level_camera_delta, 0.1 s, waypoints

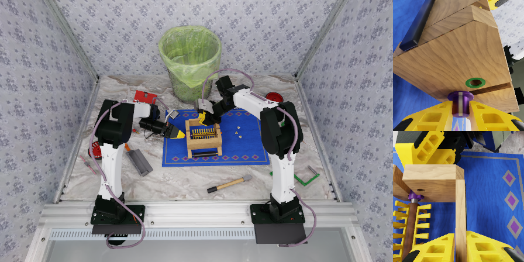R 17 764 500, -72 70 -6, -9 0 100, 8. L -71 796 439, 95 18 -27, 5 -90 -44, 13. Camera 853, -1 87 50, 100 1 0

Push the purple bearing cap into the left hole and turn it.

R485513497501500500492 L500500499502501500487
